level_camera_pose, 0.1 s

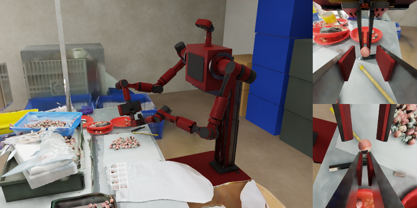R -162 796 1791, 23 91 -34, -82 0 -57, 7. L -139 779 1758, -51 43 74, 82 1 57, 35. Camera 868, 0 34 94, 100 0 0
R460699698523591466418500443007 L465695689449543574582501557035

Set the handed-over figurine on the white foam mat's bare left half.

R460699698523591466418500443000 L464696692449543575582500557033
